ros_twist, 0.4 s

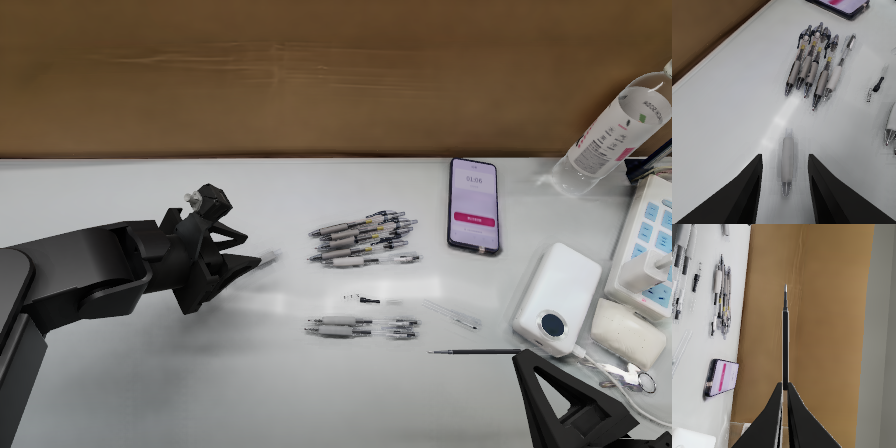R 427 -86 143, 90 44 -3, -1 9 100, 4. L 589 187 49, 39 -68 -62, -87 -50 0, 35. Camera 384 106 485, 48 -7 -87, -5 -100 5

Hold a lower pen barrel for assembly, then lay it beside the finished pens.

right_twist: {linear: {x: 0.000, y: 0.000, z: -0.001}, angular: {x: -0.02, y: 0.00, z: -0.01}}
right_gripper: {position: 0.000}
left_twist: {linear: {x: 0.002, y: -0.007, z: -0.023}, angular: {x: 0.00, y: 0.00, z: -0.09}}
left_gripper: {position: 0.034}
